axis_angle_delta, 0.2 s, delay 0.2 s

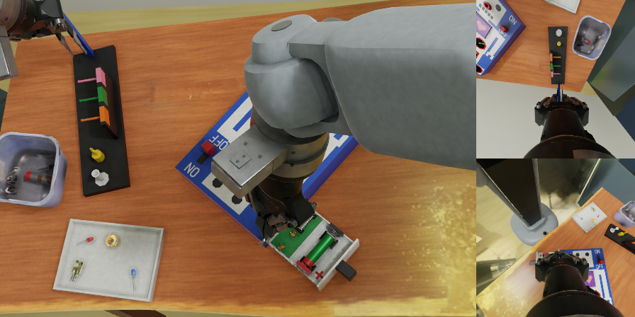R 360 -63 65, -23 25 -94, 66 75 3, 3. L 625 233 131, 40 10 -91, -24 97 0, 16. Camera 152 -199 850, 36 21 -91, 8 -98 -19

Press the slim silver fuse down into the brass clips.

right position: 0.6 -2.0 -1.0; rotation: 0.29 -0.23 0.93 2.7; gripper: 0.0
left position: 0.0 0.0 0.0; gripper: 1.6
